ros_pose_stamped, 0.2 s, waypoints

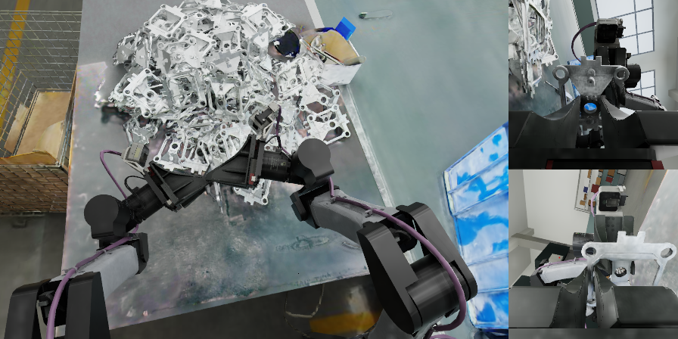R 393 8 219, 37 92 10, 24 1 -97, 7. L 403 29 179, 39 -92 9, -22 0 98, 27. Camera 124 -4 763, 43 -11 -90, -25 -97 0
right_pose: {position: {x: 0.3926, y: 0.0078, z: 0.2194}, orientation: {x: -0.669, y: 0.053, z: -0.218, w: 0.709}}
right_gripper: {position: 0.0074}
left_pose: {position: {x: 0.4032, y: 0.0294, z: 0.1788}, orientation: {x: 0.672, y: 0.068, z: 0.220, w: 0.704}}
left_gripper: {position: 0.0269}

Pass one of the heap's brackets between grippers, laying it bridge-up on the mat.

right_pose: {position: {x: 0.3910, y: 0.0078, z: 0.2220}, orientation: {x: -0.666, y: 0.046, z: -0.221, w: 0.711}}
right_gripper: {position: 0.0000}
left_pose: {position: {x: 0.4002, y: 0.0279, z: 0.1875}, orientation: {x: 0.668, y: 0.056, z: 0.229, w: 0.706}}
left_gripper: {position: 0.0000}
